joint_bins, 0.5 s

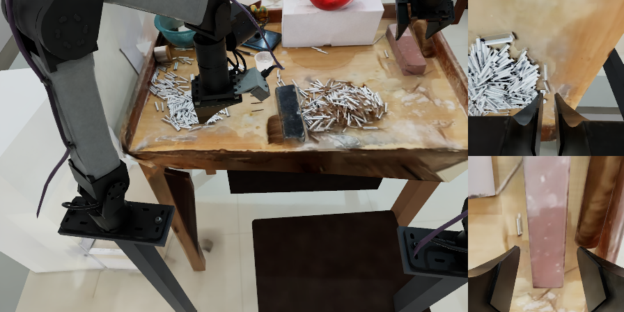R joints 1 138 125 -50 -2 -4, 548 -295 67, 46 5 -89, 9 -100 -1, 67. L joints -32 101 66 -55 0 45, 249 183 41, -1 1 -100, -98 -22 1, 13. Camera -253 2 559, 60 15 -79, 14 -99 -8

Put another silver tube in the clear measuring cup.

128 128 128 128 128 128 199 114 141 136 134 126 117 43
